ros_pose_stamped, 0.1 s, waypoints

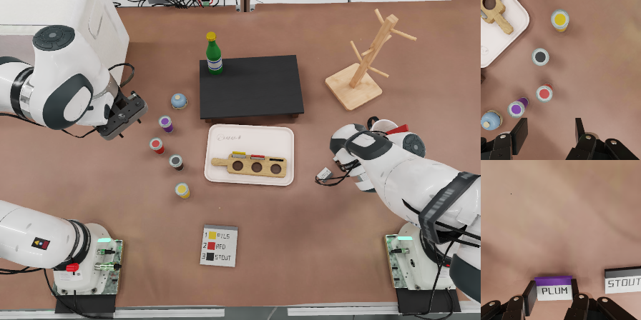R 286 -322 18, 26 18 -95, -61 79 -2, 45. L 300 346 261, 1 1 -100, -70 71 0, 58. Camera -96 26 1037, 35 1 -94, -1 -100 -2
right_pose: {position: {x: 0.2857, y: -0.3218, z: 0.0180}, orientation: {x: -0.321, y: 0.934, z: 0.043, w: 0.153}}
right_gripper: {position: 0.0445}
left_pose: {position: {x: 0.2997, y: 0.3462, z: 0.2610}, orientation: {x: -0.380, y: 0.925, z: 0.003, w: 0.004}}
left_gripper: {position: 0.0583}

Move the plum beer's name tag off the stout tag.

right_pose: {position: {x: 0.2842, y: -0.3231, z: 0.0133}, orientation: {x: -0.319, y: 0.935, z: 0.050, w: 0.146}}
right_gripper: {position: 0.0048}
left_pose: {position: {x: 0.2997, y: 0.3461, z: 0.2611}, orientation: {x: -0.378, y: 0.926, z: 0.002, w: 0.001}}
left_gripper: {position: 0.0584}
